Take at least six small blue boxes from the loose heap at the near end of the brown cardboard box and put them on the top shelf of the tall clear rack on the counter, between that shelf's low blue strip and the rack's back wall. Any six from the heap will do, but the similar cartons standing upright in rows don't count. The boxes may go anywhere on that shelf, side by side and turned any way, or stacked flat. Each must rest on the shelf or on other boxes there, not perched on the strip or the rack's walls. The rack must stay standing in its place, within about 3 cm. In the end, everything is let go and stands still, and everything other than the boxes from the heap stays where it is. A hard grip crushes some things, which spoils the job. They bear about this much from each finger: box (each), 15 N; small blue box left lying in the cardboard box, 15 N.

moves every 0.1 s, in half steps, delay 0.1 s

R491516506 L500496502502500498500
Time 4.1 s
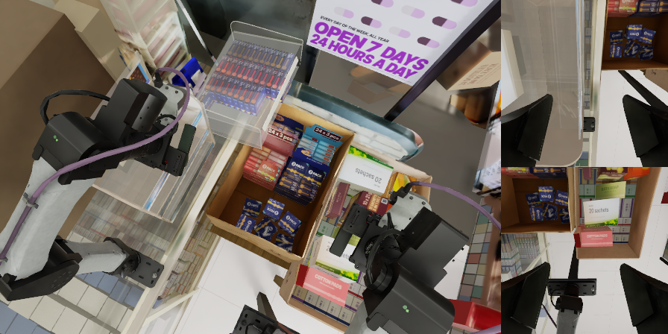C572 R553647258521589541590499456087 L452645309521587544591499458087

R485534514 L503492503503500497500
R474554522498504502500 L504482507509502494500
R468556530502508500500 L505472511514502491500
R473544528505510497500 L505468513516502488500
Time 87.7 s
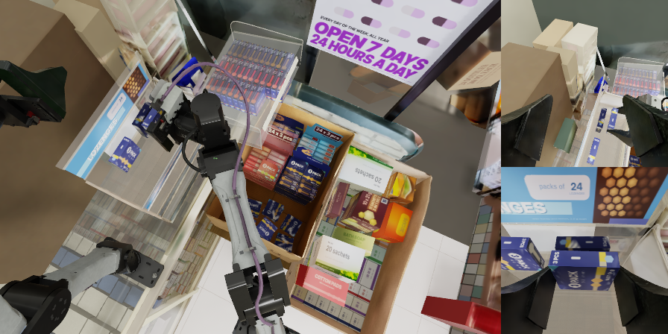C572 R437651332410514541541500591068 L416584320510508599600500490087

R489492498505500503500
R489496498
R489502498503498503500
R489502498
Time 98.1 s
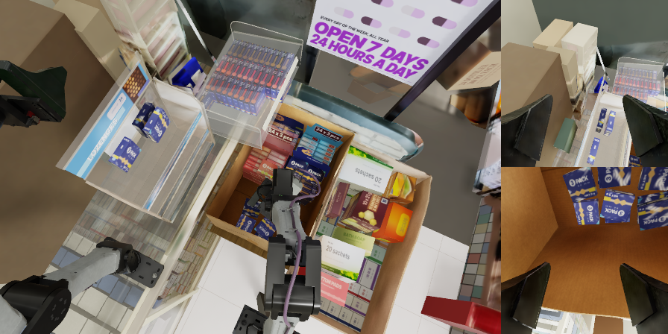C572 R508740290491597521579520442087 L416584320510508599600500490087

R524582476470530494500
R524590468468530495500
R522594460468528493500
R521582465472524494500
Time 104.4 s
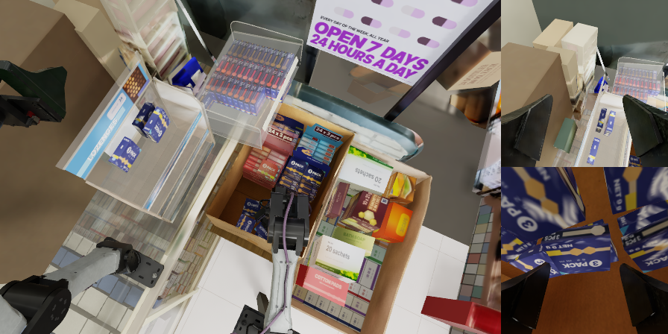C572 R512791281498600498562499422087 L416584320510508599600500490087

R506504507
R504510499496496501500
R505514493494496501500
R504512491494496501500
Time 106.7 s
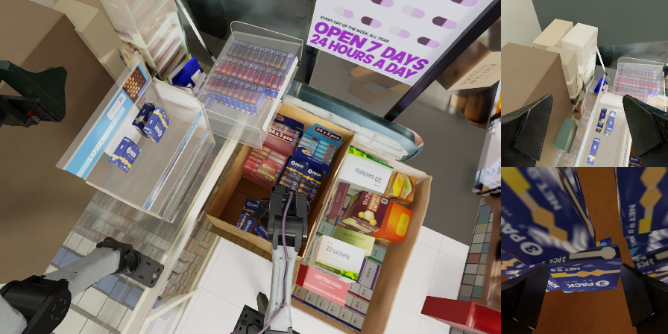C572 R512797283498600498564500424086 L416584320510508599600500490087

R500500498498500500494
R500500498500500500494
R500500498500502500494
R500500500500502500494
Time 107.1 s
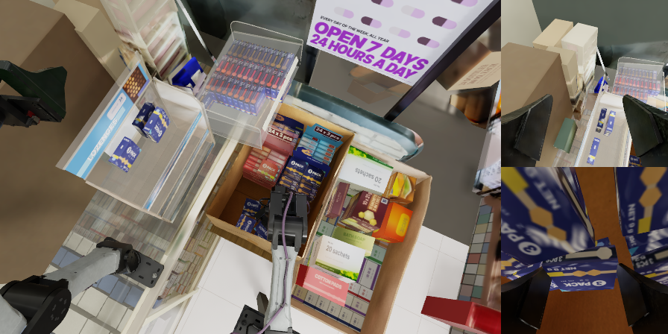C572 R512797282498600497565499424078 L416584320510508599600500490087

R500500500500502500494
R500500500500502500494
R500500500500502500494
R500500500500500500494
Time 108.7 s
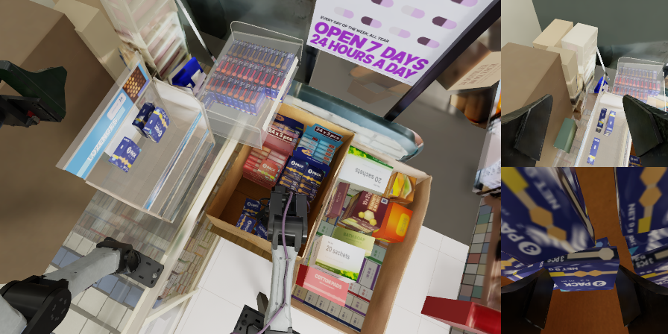C572 R512796282498600497565499424071 L416584320510508599600500490087

R497428513
R499410513
R500400518
R500400520
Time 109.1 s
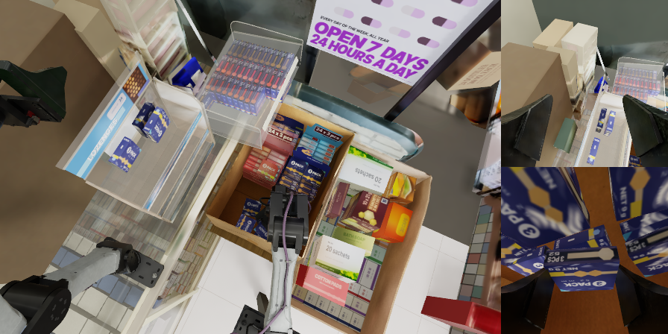C572 R512789282498600496565498424071 L416584320510508599600500490087

R499402516
R501402512
R503400512502500500500
R503398514
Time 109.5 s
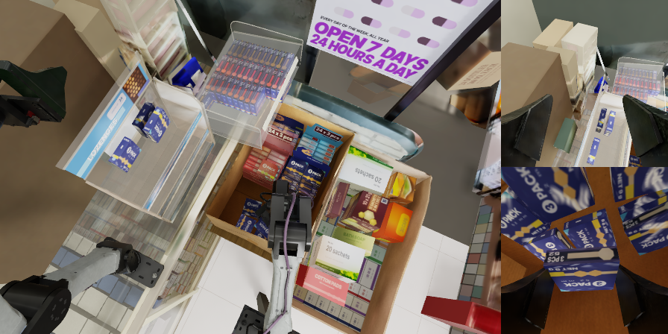C572 R512779284498600497565499424071 L416584320510508599600500490087

R506382519513492501500
R509366523519484502500
R511360522529474502500
R514362528537468502500
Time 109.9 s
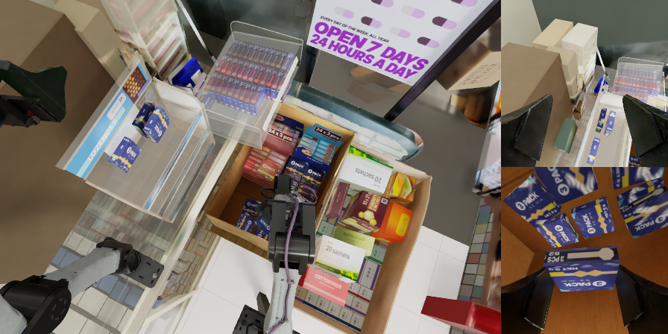C572 R513763286498600504568504427071 L416584320510508599600500490087

R509368523542464503500
R501374522546462504500
R494374530550460505500
R490372537554458505500
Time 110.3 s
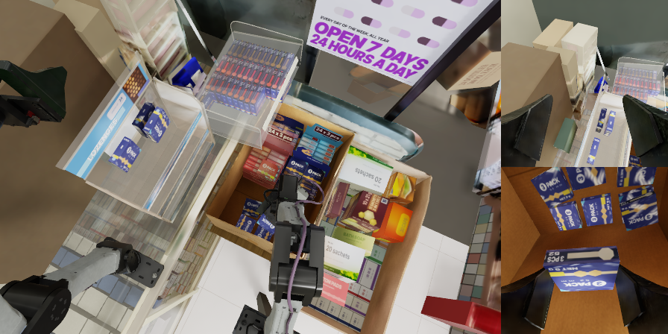C572 R514748285495599515577514438071 L416584320510508599600500490087

R487368542558458504500
R482368541558458504500
R479368535558458504500
R474368532558458504500
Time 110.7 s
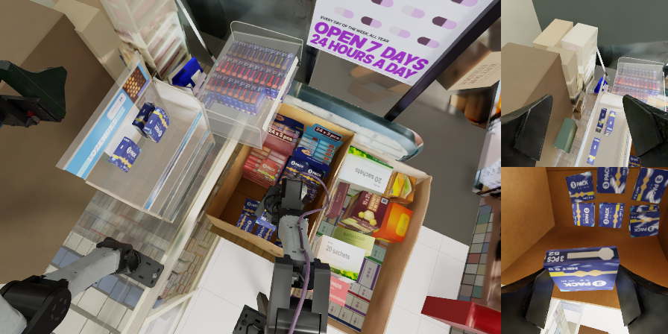C572 R511730287486592536587529460071 L416584320510508599600500490087

R471368529561458505500
R469368525561458505500
R464368524561458505500
R462366525560458503500
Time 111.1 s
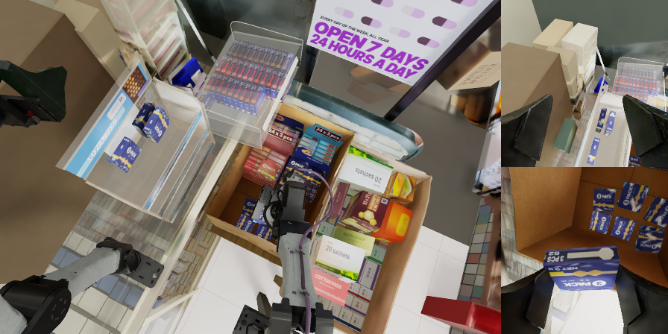C572 R507714288475582551591538483071 L416584320510508599600500490087

R458366523560458503500
R453366518560458503500
R446368516560458503500
R443366512562456505500
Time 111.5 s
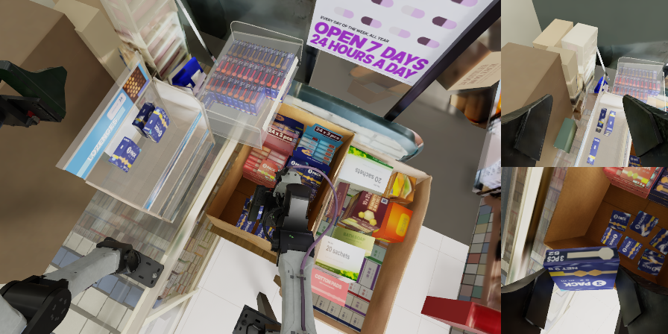C572 R502699290465569563591542505071 L416584320510508599600500490087

R437366512562456505500
R433362513564454504500
R431358513566454504500
R430352515568454504500
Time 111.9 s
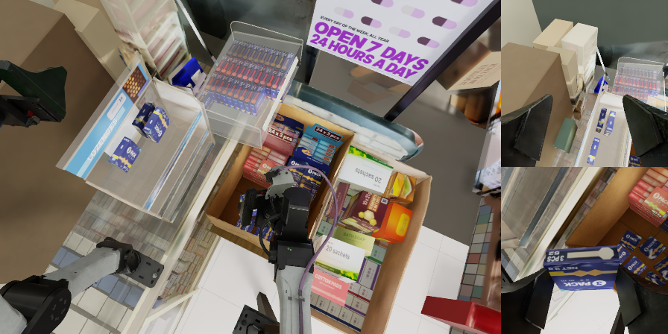C572 R494687289451556566586542528071 L416584320510508599600500490087

R428344518572456503500
R445362520564466502500
R445356520566466502500
R440350517568464504500
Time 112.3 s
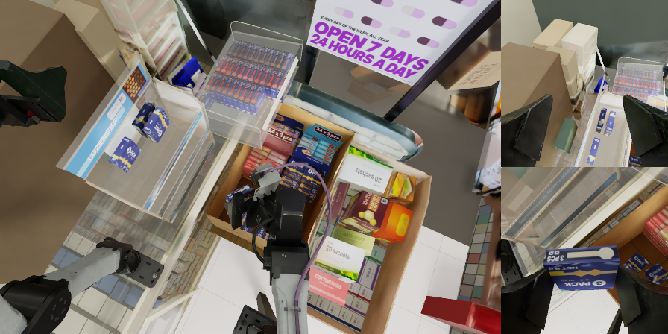C572 R487677290439544566579538547071 L416584320510508599600500490087

R450364515562470503500
R443356512566468504500
R439350511568466504500
R447364510562470503500
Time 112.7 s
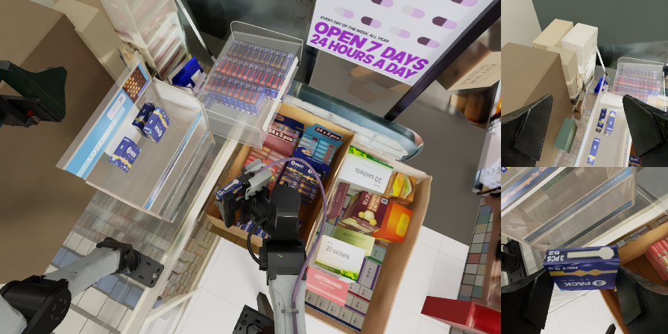C572 R481669291431535564573533560071 L416584320510508599600500490087

R441356509566468504500
R433362511569466505500
R419358512573462505500
R406360518575460506500
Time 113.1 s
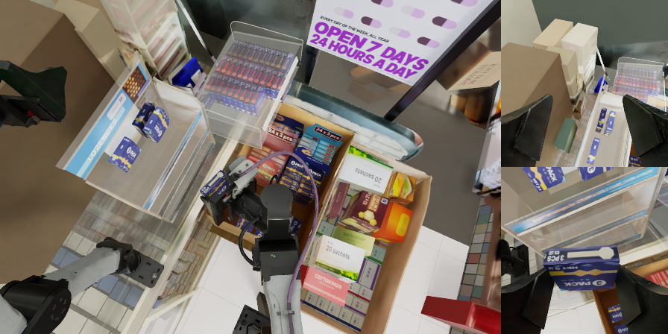C572 R470657293421521558561521576071 L416584320510508599600500490087

R404364519575460506500
R404376521567466508500
R407386522561474507500
R411392522555480507500
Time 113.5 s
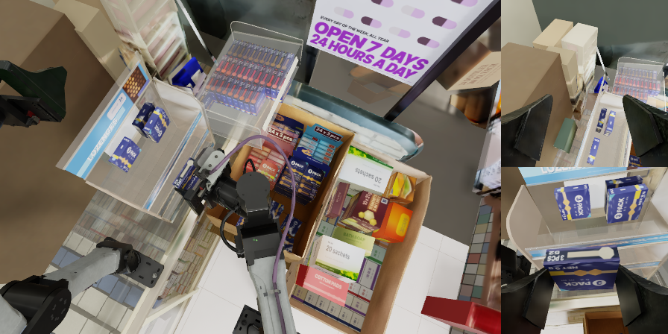C572 R456648298412509546547508588071 L416584320510508599600500490087

R439404513548486506500
R443414521541494508500
R438424528536500506500
R429426532532500507500
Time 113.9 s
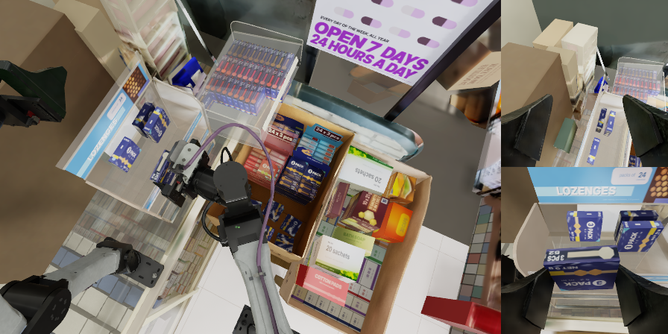C572 R445645300408506540540501592071 L416584320510508599600500490087

R424436535530502506500
R427440539528506506500
R446442532526506507500
R449454530522506506500
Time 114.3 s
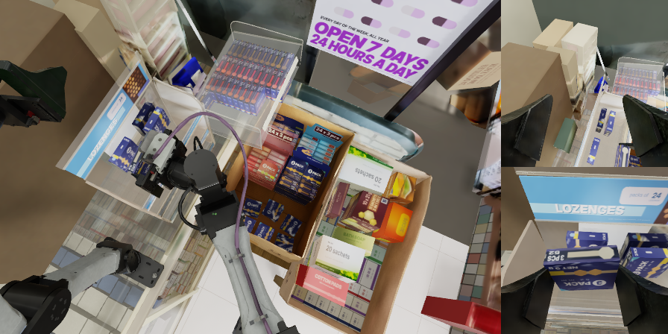C572 R432645305408506538538499592071 L416584320510508599600500490087

R455460528519506504500
R464458524519506504500
R472470514515504503500
R486478509511504502500
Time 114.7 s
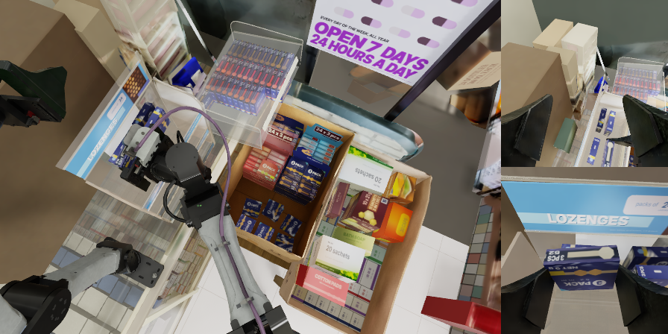C572 R427647308408507539539499592071 L416584320510508599600500490087

R490480508511502502500
R489474506511502504500
R491472504513502503500
R492468502513502503500
